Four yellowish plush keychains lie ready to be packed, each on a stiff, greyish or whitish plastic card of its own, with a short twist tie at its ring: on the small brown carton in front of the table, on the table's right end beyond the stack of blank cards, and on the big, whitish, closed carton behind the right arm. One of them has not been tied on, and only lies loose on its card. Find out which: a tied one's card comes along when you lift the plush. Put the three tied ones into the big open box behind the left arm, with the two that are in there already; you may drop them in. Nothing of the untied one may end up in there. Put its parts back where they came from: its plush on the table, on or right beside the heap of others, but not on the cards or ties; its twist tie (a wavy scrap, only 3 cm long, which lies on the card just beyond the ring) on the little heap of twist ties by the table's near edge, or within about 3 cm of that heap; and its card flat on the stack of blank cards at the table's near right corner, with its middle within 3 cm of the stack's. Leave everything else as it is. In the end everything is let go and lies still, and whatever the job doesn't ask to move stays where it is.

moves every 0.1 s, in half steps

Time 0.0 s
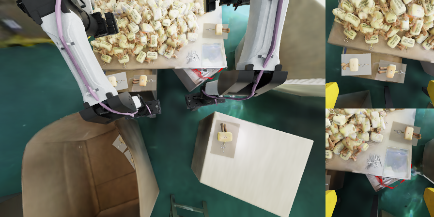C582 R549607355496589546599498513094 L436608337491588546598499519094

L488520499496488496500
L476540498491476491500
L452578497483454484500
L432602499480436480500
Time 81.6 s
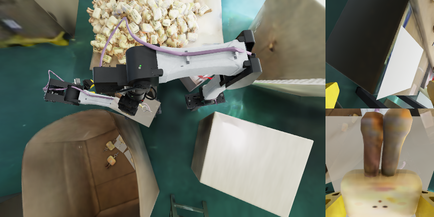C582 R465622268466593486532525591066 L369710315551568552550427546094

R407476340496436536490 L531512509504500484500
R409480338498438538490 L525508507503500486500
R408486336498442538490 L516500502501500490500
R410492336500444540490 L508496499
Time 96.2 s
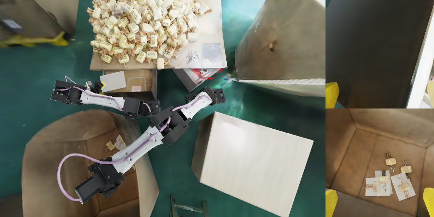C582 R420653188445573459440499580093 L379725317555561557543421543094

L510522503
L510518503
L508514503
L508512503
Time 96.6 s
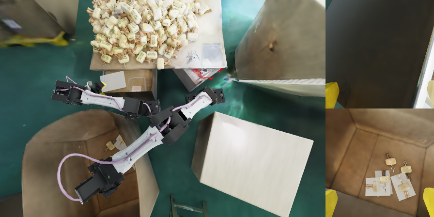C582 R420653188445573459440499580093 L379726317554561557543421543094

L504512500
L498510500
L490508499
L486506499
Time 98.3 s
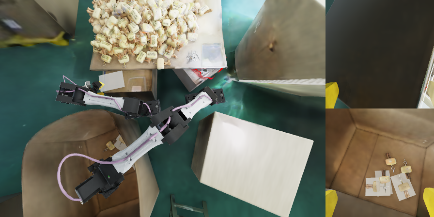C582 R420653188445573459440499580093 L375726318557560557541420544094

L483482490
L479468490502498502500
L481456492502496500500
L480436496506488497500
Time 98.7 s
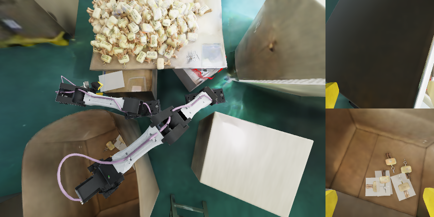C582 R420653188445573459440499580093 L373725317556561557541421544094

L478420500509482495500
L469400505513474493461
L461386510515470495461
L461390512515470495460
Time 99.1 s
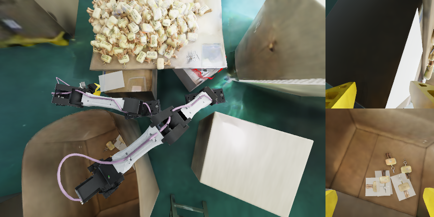C582 R420653188445573459440499580093 L372719316553558562535418546056

L467402513515474495478
L475426512513480495488
L483446508508486497500
L487456507506490497500
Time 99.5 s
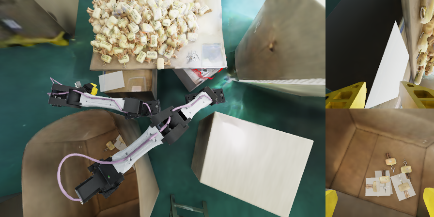C582 R420653188445573459440499580093 L369712317549554568530416545035

L487456505506492499500
L485456505506492501500
L485456505506492501500
L485462505504494502500
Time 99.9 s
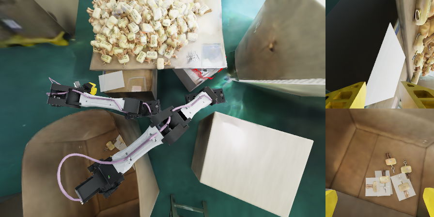C582 R420653188445573459440499580093 L368709317548553570529415545035

L490474503
L498490502
hold
L504506498
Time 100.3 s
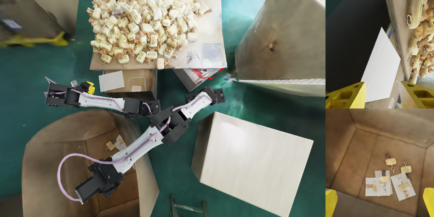C582 R420653188445573459440499580093 L367706318546553571529415544035

L502504498
L500504500
L500504500
L500504500
L500504500
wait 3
L506518503506500497500
L510532505511500493500
L513546509513500491500
L519558510513500491500
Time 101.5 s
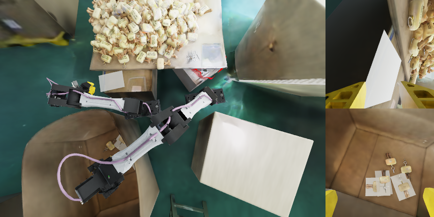C582 R420653188445573459440499580093 L367709319547550573527413542035

L523550512509500493500
L520536518508500497500
L518526524506502501500
L519528528
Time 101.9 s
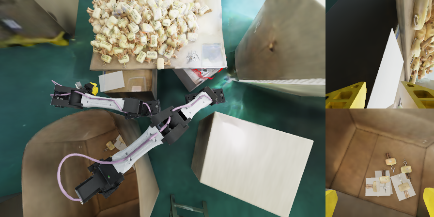C582 R420653188445573459440499580093 L369713319547547575525412540035

L523530530
L523528534
L523524532504502498500
L519518530
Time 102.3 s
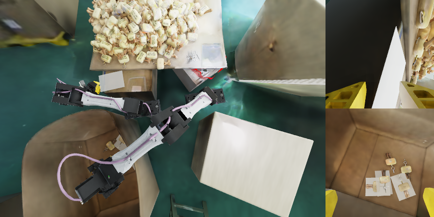C582 R420653188445573459440499580093 L373716323549546574524411540035

L512514521
L511512515
L503506510
L501504510
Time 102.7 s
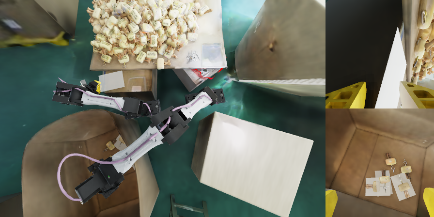C582 R420653188445573459440499580093 L374717324549546574524411539035

L503504508502500500473
L503504508502500500473
L505502509500500500487
L503506506
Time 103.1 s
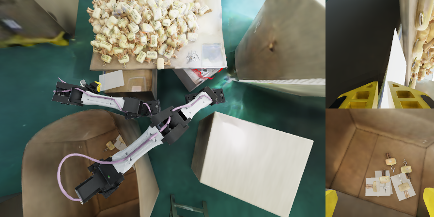C582 R420653188445573459440499580093 L374717325548545575523411538009

L504506504
L504508504
L504482504
L504456504
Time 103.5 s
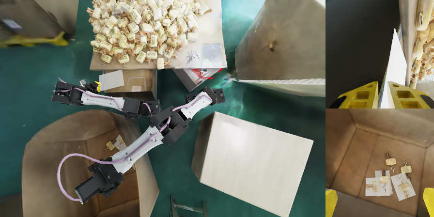C582 R420653188445573459440499580093 L374716325548545576524411538009

L504424504498502500491
L500400502498502500492
L498388498
L497382492
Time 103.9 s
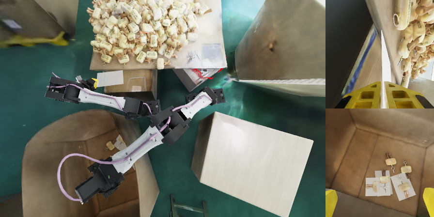C582 R420653188445573459440499580093 L374704327548545575525411538002

L495394485
L497406486
L502436484
L506460482499500494499
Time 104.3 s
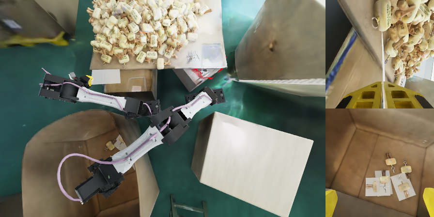C582 R420653188445573459440499580093 L373693327548546575526411538001

L506474484499500494499
L504478484
L502478484
L500480484
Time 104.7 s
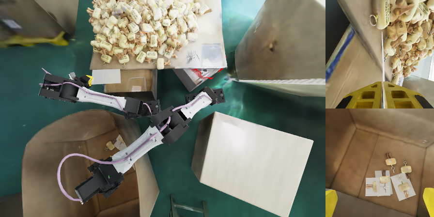C582 R420653188445573459440499580093 L374692327549545575524411538001

L499480488
L497484492
L493488493
L492492495
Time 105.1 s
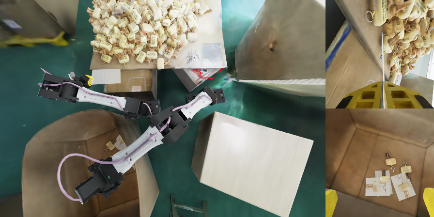C582 R420653188445573459440499580093 L375690326550545574523411538001

L492498497
L494500499
L496500500
hold
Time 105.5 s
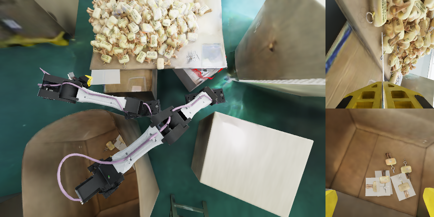C582 R420653188445573459440499580093 L374690326549545574524411538001

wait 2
L521496514496504498499
L542490526490508497499
L584478548484512494499
L614472567478518494499
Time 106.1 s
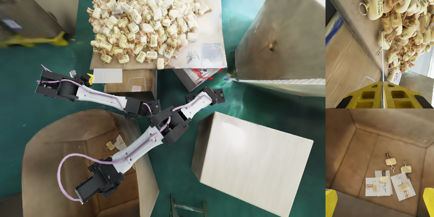C582 R420653188445573459440499580093 L382686329553547570524412541001

L639468580475518493499
L643472578474516495499
L646478569474512497499
L643482562476510502499
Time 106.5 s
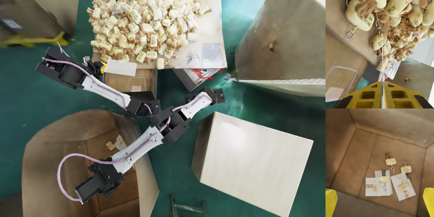C582 R420653188445573459440499580093 L408678341563554556528417548001

L645486558478508504499
L647488555480506504499
L648492551481504506499
L648496549483502508499
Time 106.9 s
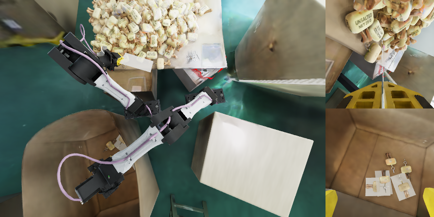C582 R420653188445573459440499580093 L435673347566561544536423552001

L650500547485502511499
L650502547489500511499
L648504545493496511499
L649506543495492512500
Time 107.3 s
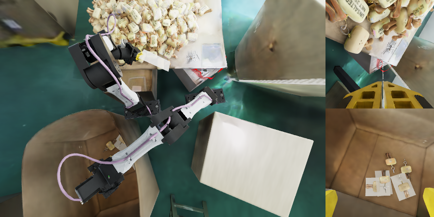C582 R420653188445573459440499580093 L464671351566567534546428553001

L650508545499488512500
L650508547505486511500
L652506549511480507500
L652504551518476504500
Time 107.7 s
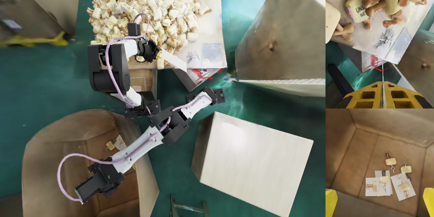C582 R420653188445573459440499580093 L488672352563572530553432551001

L655498555524470496499
L657494562529466491499
L658500566534462485500
L660510568534458481500
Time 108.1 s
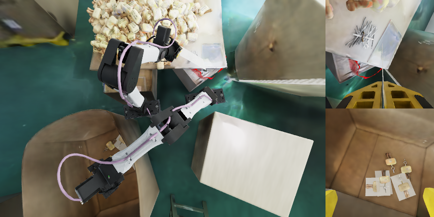C582 R420653188445573459440499580093 L518675354560569540551428547001

L652516571538454478500
L645510579545452472500
L621502580549450469500
L599500574547452466500
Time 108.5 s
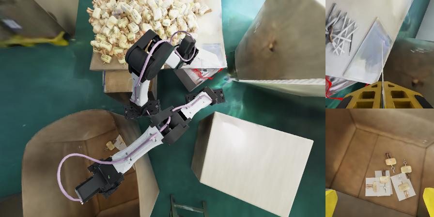C582 R420653188445573459440499580093 L541684359556561557542420543001

L574500564544454466500
L559504554542456466500
L542508542537460469500
L529514533533464471500
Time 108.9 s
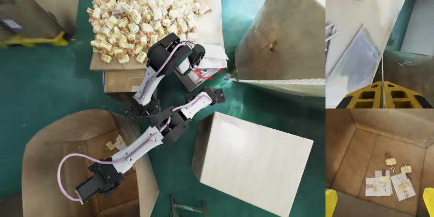C582 R420653188445573459440499580093 L550690364549547573530412537001

L518516526529470473499
L510520519525474474500
L505522513520482478499
L503524508516486479499
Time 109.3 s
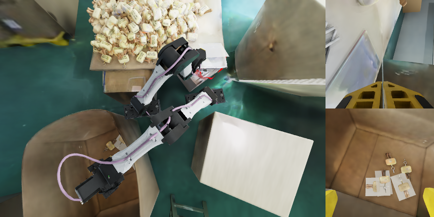C582 R420653188445573459440499580093 L551696367544539581523408532001

L504522504514490483499
L504524502512492483499
L504514498510494485499
L502510496507496487499
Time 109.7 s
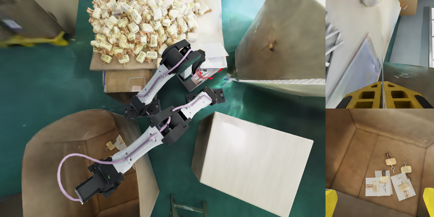C582 R420653188445573459440499580093 L551699368543536583520407530001

L501504494505496490499
L501504492505496490499
L503504494505496490499
L501504492505496490499
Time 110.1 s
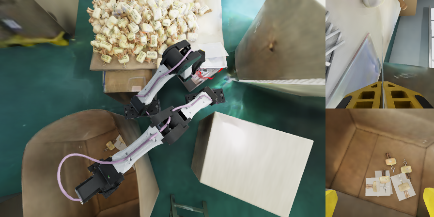C582 R420653188445573459440499580093 L551700368543535583519406530001

L501502494505498490499
L500498496505498492499
L502496498505500494499
L502494500
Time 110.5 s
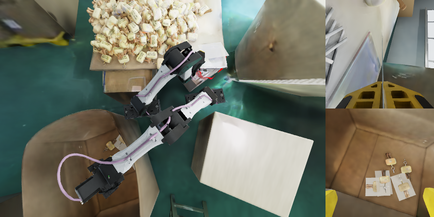C582 R420653188445573459440499580093 L552700367543532584516405528001

L500494500
hold
hold
L498504500
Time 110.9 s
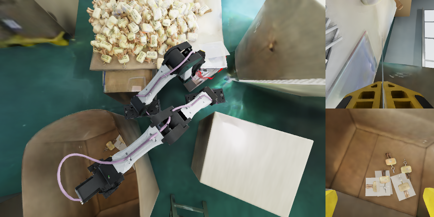C582 R420653188445573459440499580093 L552699367544531584514405527001

L498504500
L498504500
L498504500
L502512498
L508520499
L512524501
L518520502
L516512502
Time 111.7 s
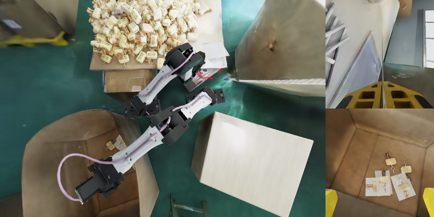C582 R420653188445573459440499580093 L553702367544531585514405527001

L510508499
L506506499498500502514
L506506499498500502513
L506506499498500502510
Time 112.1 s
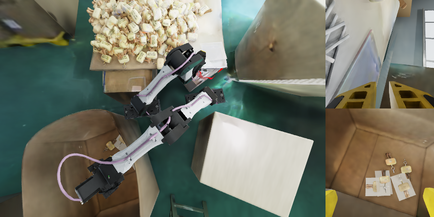C582 R420653188445573459440499580093 L553703367544530585514405527013

L506504499
L504504500
hold
L500506500491500505506
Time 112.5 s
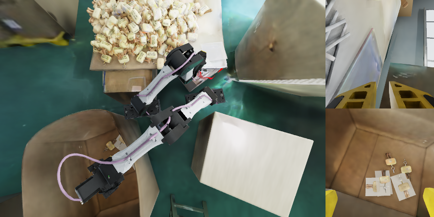C582 R420653188445573459440499580093 L554704367543532584515405528015

L500508500483500508506
L500510500473500513511
L504500502466500515509
L512484505464502515505
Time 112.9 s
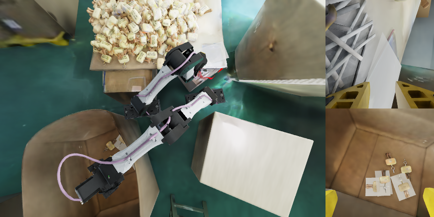C582 R420653188445573459440499580093 L553709366539547579523412540027

L512486503460502516500
L502498498460502516500
L492508495462502516500
L481506484471500513500
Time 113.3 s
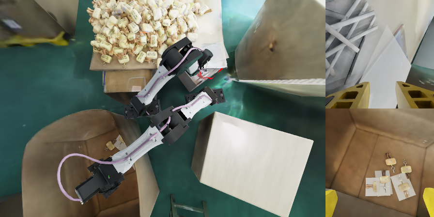C582 R420653188445573459440499580093 L555710365535562570530422554027

L478498476479500508500
L479484470488500503500
L477482464492502499500
L483470466
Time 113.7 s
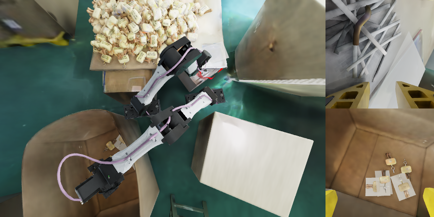C582 R420653188445573459440499580093 L549713361531569565534428561027

L491454473
L502420480503502492500
L504394482503502490500
L501392486503500492500
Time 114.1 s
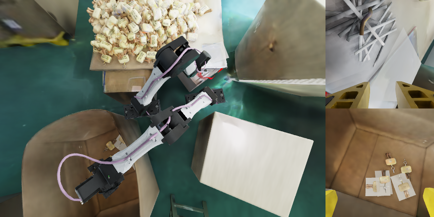C582 R420653188445573459440499580093 L548704357532569565533427560027

L497404486
L493444487
L487476487
L487492491
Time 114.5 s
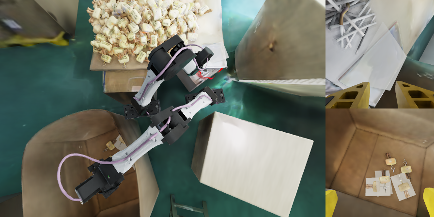C582 R420653188445573459440499580093 L549696356534568565532427560027

L488490495
L492486497
L494484497
L496482500
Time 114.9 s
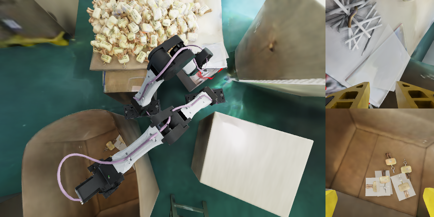C582 R420653188445573459440499580093 L548697355533569564533428561027

L500482502
L502488502
hold
hold
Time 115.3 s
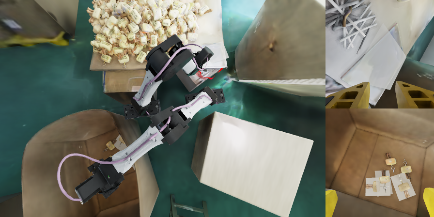C582 R420653188445573459440499580093 L548695355533568565532427560027

hold
hold
hold
hold
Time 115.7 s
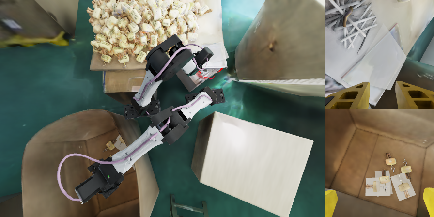C582 R420653188445573459440499580093 L548695355533568565532427560027

hold
hold
hold
hold
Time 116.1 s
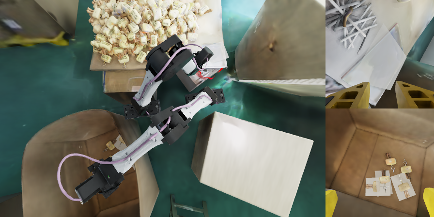C582 R420653188445573459440499580093 L548695355533568565532427560027

hold
hold
hold
hold
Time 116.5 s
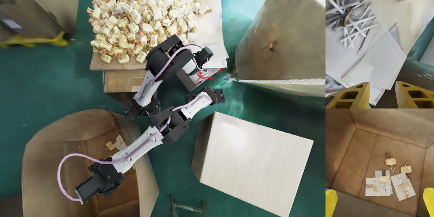C582 R420653188445573459440499580093 L548695355533568565532427560027

done
